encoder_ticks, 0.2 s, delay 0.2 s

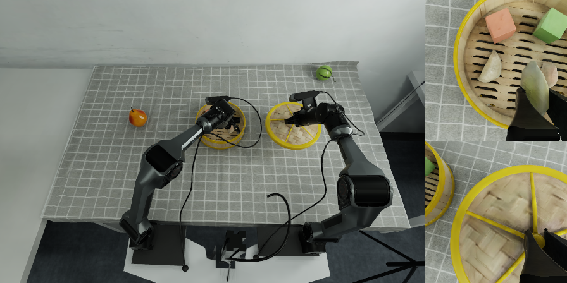R joints 0 93 -72 10 44 -19, 406 -265 160, 47 13 -88, 26 -97 0, 14. L joints -40 121 -106 16 65 -50, 408 28 108, 34 3 -94, 7 -100 -1, 24. Camera -114 32 942, 47 2 -88, 3 -100 -1
2045,3106,1233,2165,2554,1831,14,1597,3423,843,2233,2785,1484,24

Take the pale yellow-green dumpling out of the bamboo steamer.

2045,3106,1233,2165,2554,1831,0,1549,3291,1065,2241,2693,1479,14
